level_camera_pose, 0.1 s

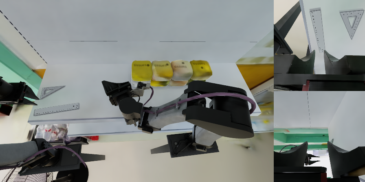R -105 478 274, -44 7 89, 12 99 -2, 51. L -406 502 204, -1 100 0, -5 0 100, 22. Camera 618, 5 88 47, 100 -5 0
R474620319456507589512599498051 L399626301499600500495500600022

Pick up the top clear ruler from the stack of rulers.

R470620318458504591505600498051 L398628301500600499488501599022
